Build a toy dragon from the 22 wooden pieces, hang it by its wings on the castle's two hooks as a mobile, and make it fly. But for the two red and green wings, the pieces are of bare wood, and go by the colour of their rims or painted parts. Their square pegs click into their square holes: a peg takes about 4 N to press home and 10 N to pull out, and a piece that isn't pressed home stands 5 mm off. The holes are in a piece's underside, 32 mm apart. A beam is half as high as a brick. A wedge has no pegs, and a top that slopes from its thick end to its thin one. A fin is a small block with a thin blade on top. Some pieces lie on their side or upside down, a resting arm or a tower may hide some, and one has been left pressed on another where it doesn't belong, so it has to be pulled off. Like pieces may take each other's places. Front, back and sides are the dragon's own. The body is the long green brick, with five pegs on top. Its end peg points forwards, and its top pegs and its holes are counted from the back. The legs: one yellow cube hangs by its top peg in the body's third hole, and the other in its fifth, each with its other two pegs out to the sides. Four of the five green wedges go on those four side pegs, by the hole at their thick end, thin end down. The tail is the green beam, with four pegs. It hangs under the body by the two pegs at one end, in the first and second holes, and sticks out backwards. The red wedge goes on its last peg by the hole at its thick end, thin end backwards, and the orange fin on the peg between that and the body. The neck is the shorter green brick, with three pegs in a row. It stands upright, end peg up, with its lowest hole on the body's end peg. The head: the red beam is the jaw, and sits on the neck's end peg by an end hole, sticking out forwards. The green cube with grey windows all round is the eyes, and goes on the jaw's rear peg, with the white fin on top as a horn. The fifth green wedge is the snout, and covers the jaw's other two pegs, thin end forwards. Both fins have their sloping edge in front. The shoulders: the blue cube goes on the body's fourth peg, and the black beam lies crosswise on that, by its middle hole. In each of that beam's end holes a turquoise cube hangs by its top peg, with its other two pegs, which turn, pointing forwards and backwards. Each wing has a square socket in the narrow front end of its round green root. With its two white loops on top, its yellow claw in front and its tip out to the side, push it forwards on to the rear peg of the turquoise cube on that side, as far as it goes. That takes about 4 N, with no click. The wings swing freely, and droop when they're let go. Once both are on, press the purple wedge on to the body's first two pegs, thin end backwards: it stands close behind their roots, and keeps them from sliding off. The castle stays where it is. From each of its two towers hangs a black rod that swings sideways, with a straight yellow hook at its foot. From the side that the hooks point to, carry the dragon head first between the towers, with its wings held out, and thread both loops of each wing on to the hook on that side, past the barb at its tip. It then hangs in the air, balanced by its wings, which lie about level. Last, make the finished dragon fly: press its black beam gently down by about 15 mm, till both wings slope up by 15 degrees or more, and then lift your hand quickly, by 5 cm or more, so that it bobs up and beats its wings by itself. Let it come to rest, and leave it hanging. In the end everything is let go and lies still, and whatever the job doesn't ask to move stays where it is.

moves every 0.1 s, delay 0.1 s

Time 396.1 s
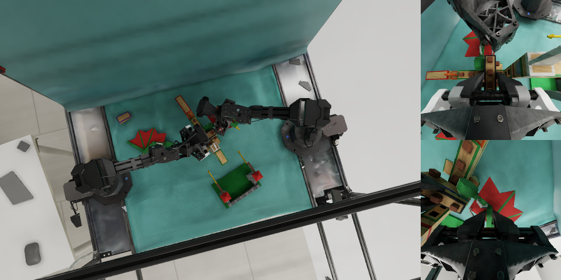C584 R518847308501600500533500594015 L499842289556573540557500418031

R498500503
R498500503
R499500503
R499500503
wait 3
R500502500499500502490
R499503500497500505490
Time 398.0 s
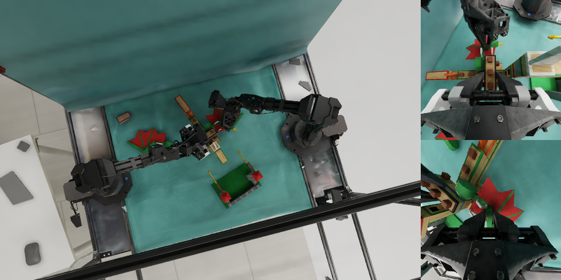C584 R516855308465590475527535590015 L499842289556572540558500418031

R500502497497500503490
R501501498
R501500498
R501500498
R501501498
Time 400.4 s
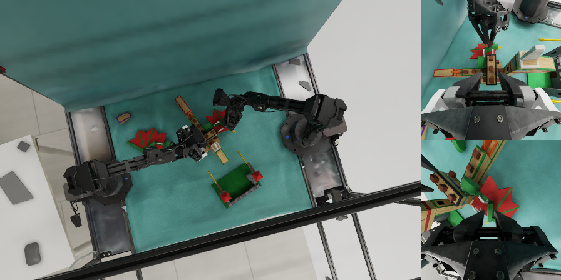C584 R519849308462588472518537591024 L492833286555573541559502419042

R482470487509473518500 L424500505493491518500
R476474481510472520500 L417512505490491521500
R474474477510471521500 L416519499487492521500
R475475477510473521500 L424535494486494519500
R478476479509476520500 L430549493485494517500
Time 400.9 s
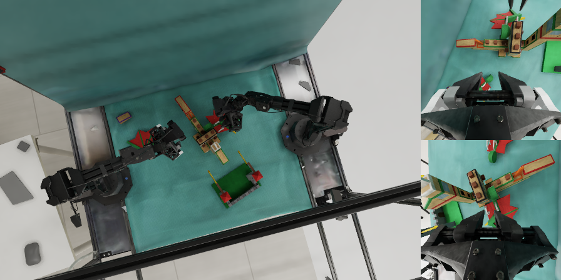C584 R512839301452581466467520592024 L460834286530589535565508424042

R480481481508481517500 L438554491485495515500
R481484481506484514500 L441552488485495513500
R482490484504489510500 L452545486487496511500
R483496486503493507500 L460540487489496508500
R487501490501496504500 L473534490492498506500
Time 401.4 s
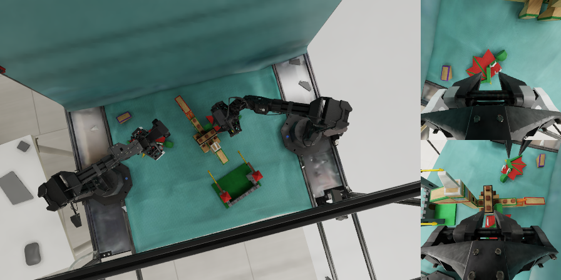C584 R506834295445575462445501583024 L438852283514597520568505427042

R491499493 L482530494494498504500
R494499496 L489522495495499504500
R495498497 L492515496497499503500
R495498497 L492511496497499503500
R495498497 L493510496497499503500
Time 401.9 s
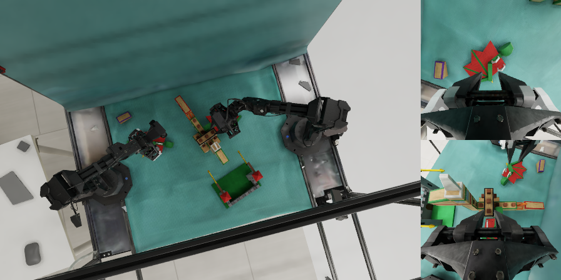C584 R505834294445574462443500582024 L436857282512598517568504427042

R496498497 L493510496497499503500
R498500498 L493510496497499503500
R499499498 L495507497
L496504499
L498502500
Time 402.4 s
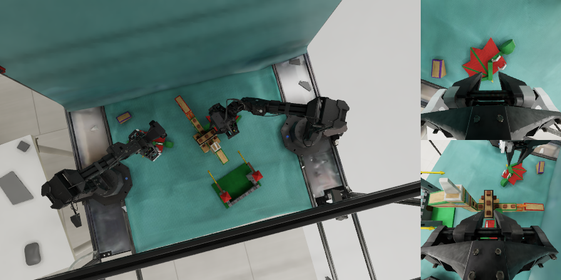C584 R504834293444573461443500582024 L434859281510598515569504428042

hold
hold
hold
hold
R495506496500500500522 L500509500500500500486
R491513492500499500522 L500518501499500500486
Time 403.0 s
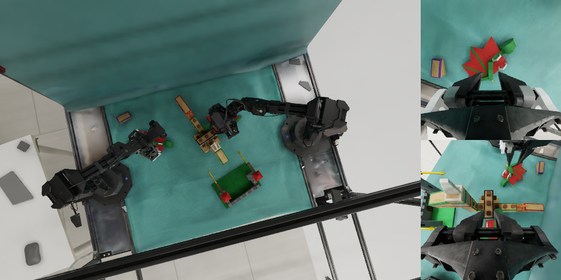C584 R503835293445574461443501582033 L434860281509598514569504428037

R488516489500499500512 L501524502499500500491
R487516490 L502525503
R489513492 L502520503
R491509495 L501515502
R495504497 L500508501
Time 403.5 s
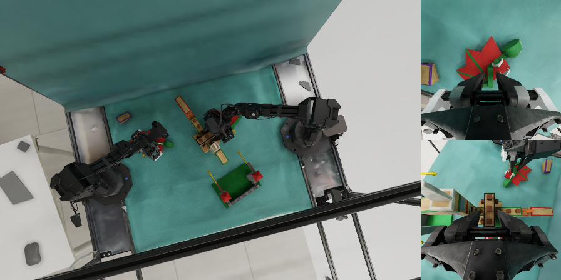C584 R499841289445574461443502582045 L435870282509599513569503428028

R498501497 L500504500
R499500498
hold
R500500497
hold
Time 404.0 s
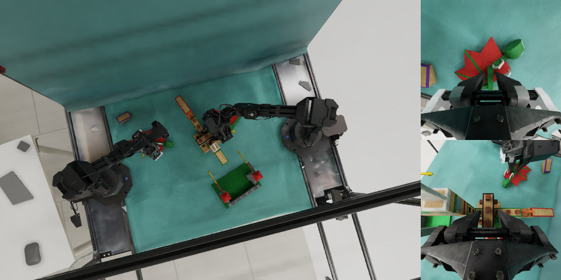C584 R498842289445574461443502582045 L435871282510599513569503428029

R500500498
R501500498
R501500498
hold
hold
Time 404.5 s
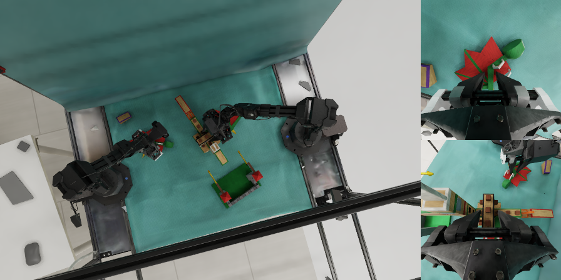C584 R498842289445574461443501582045 L435871282509599513569503428029

R501500499500500500460 L500499500501500500472
R501500500500500500460 L500500500501500500472
R500499501500500500469 L501499501500500500486
R500499502500501500470 L501499500500500500486
R500500502500501500470 L501499500500500500486
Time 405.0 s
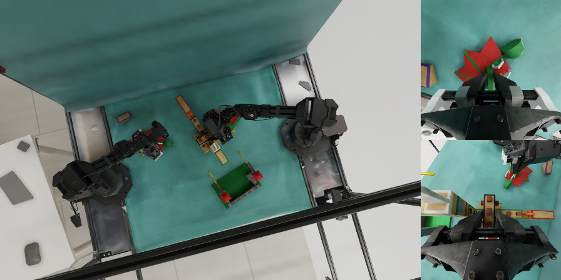C584 R498842288445573460442501582030 L434871282509599514569504428015

R501501502500501500470
R500500502
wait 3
R500500502
R501500502
hold
L501490500
L501481500
L513468506499491499490
L523462511497484499490
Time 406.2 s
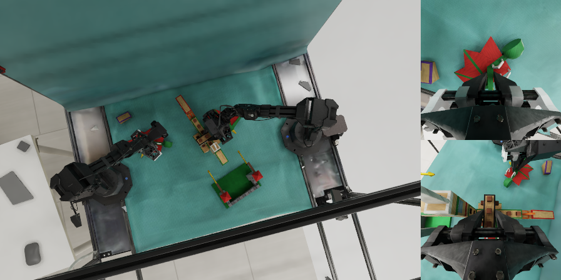C584 R498842288445573461443501582030 L434866282507599513572503431015

L536462514495475499490
L544465516494468499490
L548469515493465500490
L548471512493466502490
L546474506494469502490
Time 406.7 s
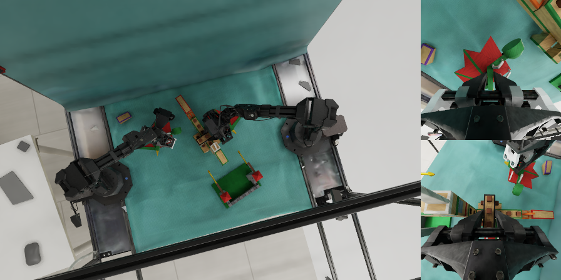C584 R498842288445573461443501582030 L452851288502600505597499475015

L545476500495472502490
L538483488497483501490
L532489478499493500490
L523494479
L517496483
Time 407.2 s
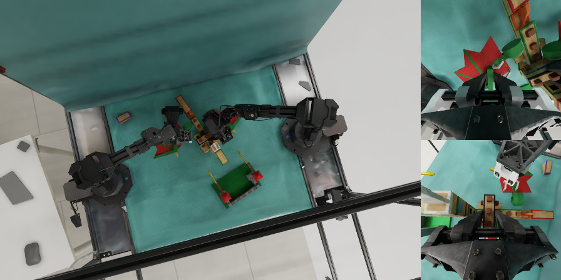C584 R498842288445573461443501582030 L467846282499600500600501501015

L510496492
L506496499
L504497501
L503496502
L503496501
L503496501
L502497501
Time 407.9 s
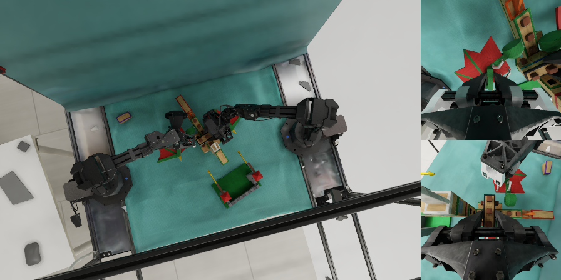C584 R498842288445573461443501582030 L469846280499600500600501501015

L502498500
L501498501
hold
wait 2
L507501496
L514503492
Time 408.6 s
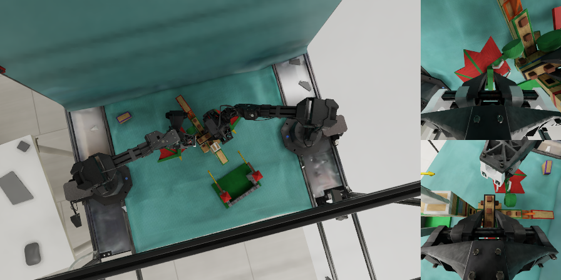C584 R498842288445574461443501582030 L470845281500600500600500501015

L513504492
L508504495
L503503499
L501503500
L500502500
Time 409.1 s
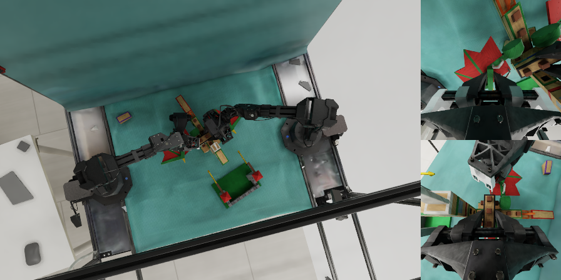C584 R498842288445574461443501582030 L474845278500600500600500501015

L500502500
L500503500
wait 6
L500501500
hold
hold
hold
hold
L501500499
L502500497
L503500496
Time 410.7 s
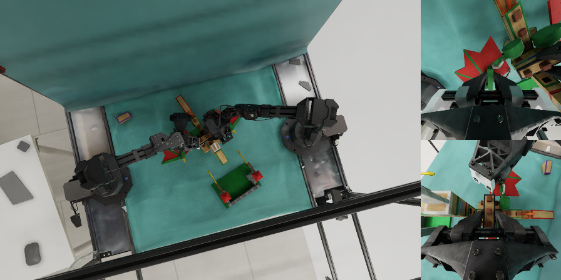C584 R498842288445574461443501582030 L474846278500600500600500501015

L503499495
L502500497
hold
hold
hold
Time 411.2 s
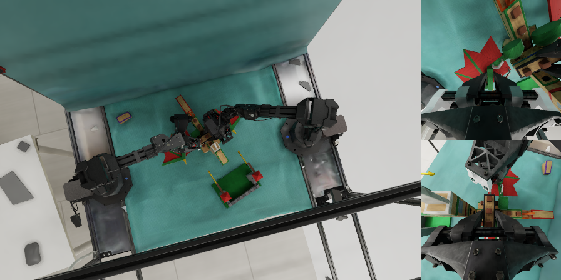C584 R498842288445574461443501582030 L475846277500600500600500501015

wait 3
R499500501 L501500497499502500490
R499501504 L502499495499504500490
R498500509501503501490 L506498489499507500490
R496499515501505501490 L510499481499509499490
R494499520501506502490 L512499476499510499490
R493498525502508502490 L515499471499512498490
R493498526502508502490 L512499474498510498490
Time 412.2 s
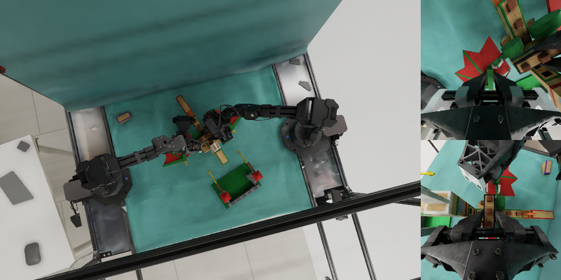C584 R498842289445573461442501582030 L476846275499600500600501496015

R493498528502508502490 L513499473498510498490
R493498528502508502490 L513499473498510498490
R493498528502508502490 L512499473498510498490
R496499516501505501490 L507499485498504499490
R498500506500502500490 L502500496499499499490
R499501503500501500490 L500499500499497499490
R500501499500500500490 L498499504499496500490
L498499504500497500490
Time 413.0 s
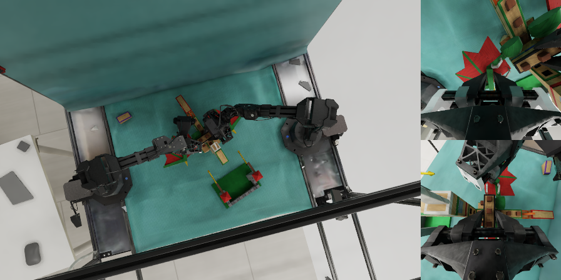C584 R498842289445573461443501582031 L476846275499600500600501497015

L498500503
L499500503
L498500503
L498500503
L498500503
L498500503
L498500502
L499500502
L498500502
hold
L500502501502500497490
L500504499504500495490
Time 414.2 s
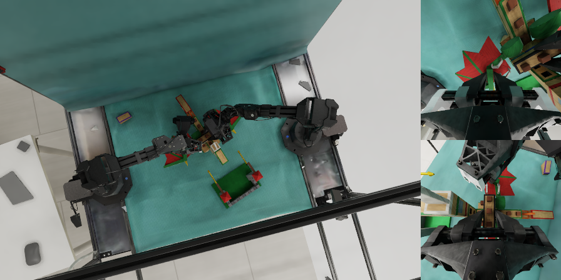C584 R498842289444573461443501582031 L476846275500600500600500498015

L501506500507501491490
L502507499509502488490
L502509500511502485490
L503510500512502483490
L503509501512502484490
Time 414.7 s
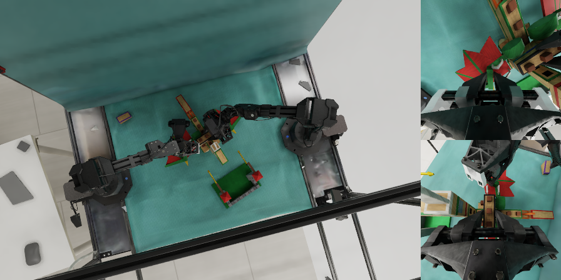C584 R498842289444573461443500582031 L476851276517598512599483498015

L503509501511501485490
L503507501510502487490
L503506500509502489490
L503504500507502491490
L502502500505502493490
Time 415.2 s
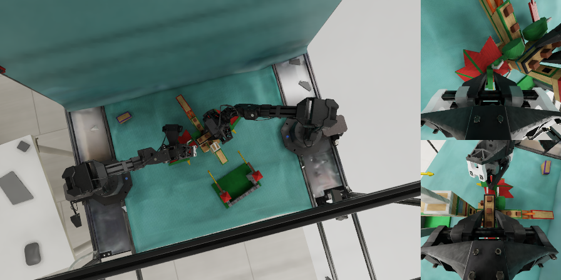C584 R498842289444573461443500582030 L477855277534591525594466496015

L502500499503503496490
L501499498502502498490
L501498498
L500498498
L500498498
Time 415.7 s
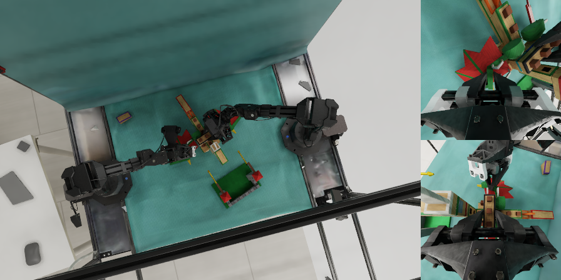C584 R498842289444573461443500582031 L477856277537589527593463495015

L501498498
L501498498
L501499498
hold
L501500498
hold
L502499499
L501500499500501500514
L501500499500501500510
L501500499500500500507
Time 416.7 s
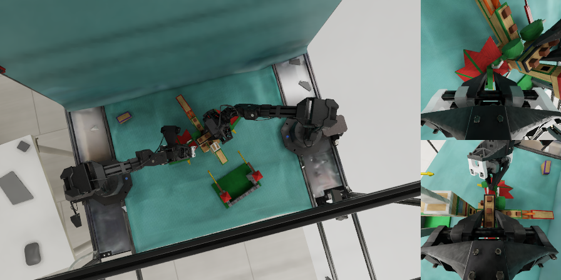C584 R498842289444573461443500582030 L478854277539588527592462493024

L499503500
L499503500
L499503500
L500502500
L499502501
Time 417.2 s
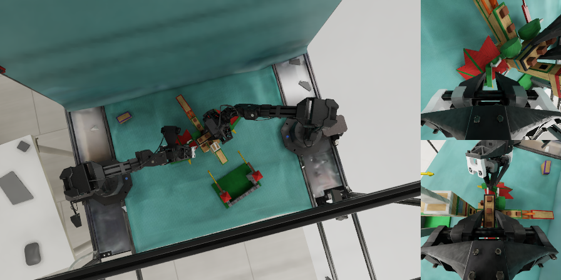C584 R498842289444573461443500582030 L477855277538588527592462493024

L497493499
L492486498
L483475503502502502500
L474471510503504504500
L462485529504507509500
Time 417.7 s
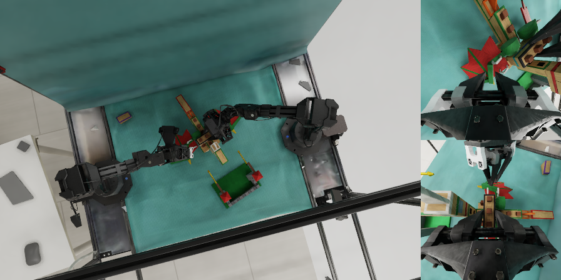C584 R498842289444573461443500582030 L473848277536589527593466489024

L453500546504509513500
L444511552503511514500
L440514548502512514500
L437514542500513513500
L436514537499513512500
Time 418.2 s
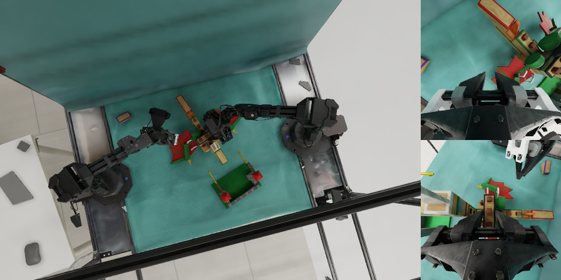C584 R498842289444573461443500582030 L451850297523593527593487466024

L433514530498514510500
L433514525497515509500
L434514518496515507500
L435513514496515505500
L436512508496515503500
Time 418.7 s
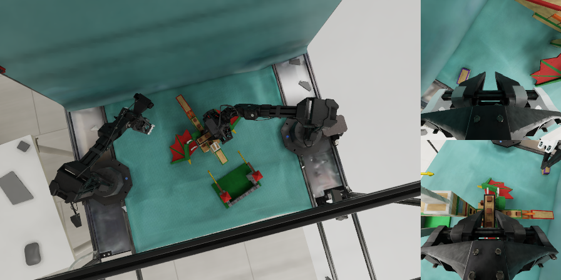C584 R498842289444573461443500582030 L422854310516596521580500440024

L437512504497515502500
L444511499498514500500
L451510496499512499500
L461510494499510498500
L468511493499508497500
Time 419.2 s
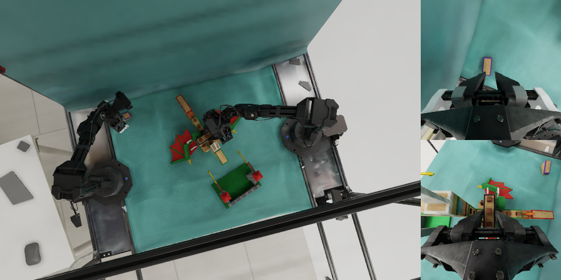C584 R498842289444573461443500582030 L397857312518597517562502421024

L480515494499505497500
L488518494499502498500
L496514495
L499508496
L499505496
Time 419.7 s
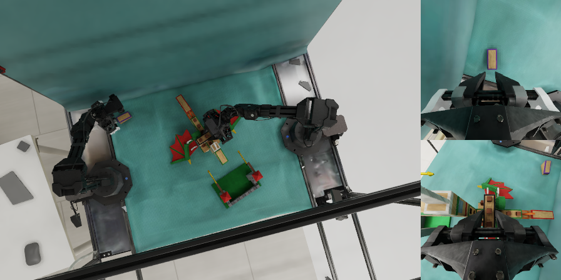C584 R498842289444573461443500582030 L392861312521596517556502417024

L499504495
L499504495
L499504495
L499503496
L500502498
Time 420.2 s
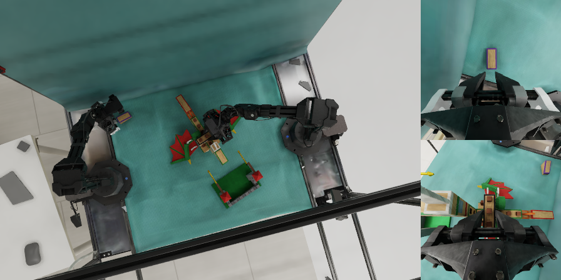C584 R498842289444573461443500582030 L392862311521596516557501418024

hold
hold
hold
hold
L503508500500500500526
L506517501499500499526
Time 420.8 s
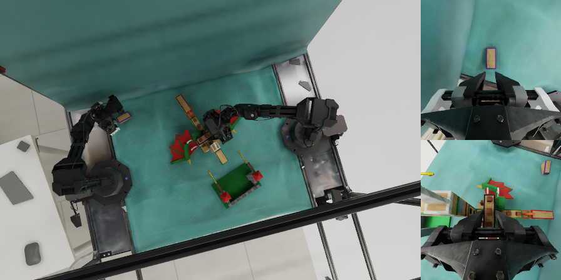C584 R498842289444573461443500582031 L392863311521596516558501418034

L507522502499501499515
L508523503
L507519503
L506515502
L504508500
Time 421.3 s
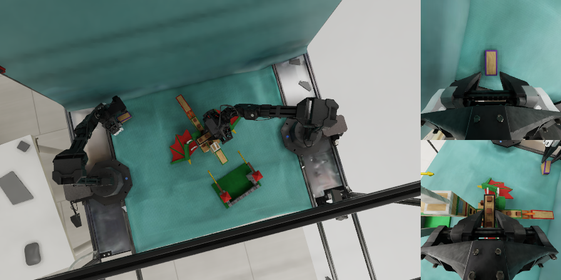C584 R498842289444573461443500582031 L394872312522596515558499418049

L503502500
L503500500
L503500500
L503500499
L502500500
L502499500
hold
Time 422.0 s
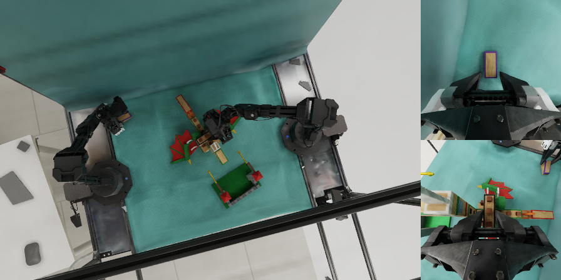C584 R498842289444573461443500582031 L394873312522596515557499418049

L501500500500500500460
L500500500500500500460
L500500500500500500465
L500499500501500500470
L500500500500500500470
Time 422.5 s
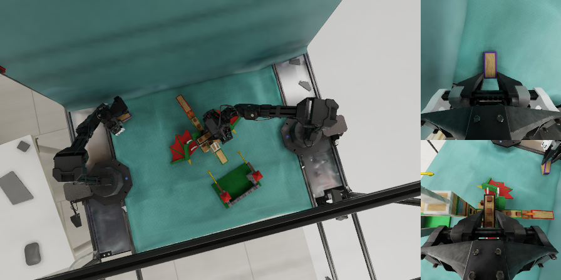C584 R498842289444573461443500582031 L395873312522596515557499418031

L500500500500500500470
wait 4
L500495499
L501489499
L510485491500496500490
L519484483501493500490
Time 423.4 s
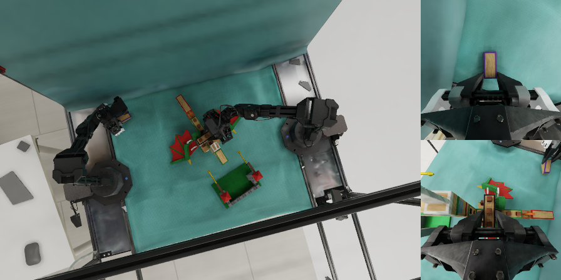C584 R498842289444573461443500582031 L395870311522596515559499419031

L529489474501491501490
L534496469500491501490
L532504471500492501490
L527509474501493501490
L516511484501495501490
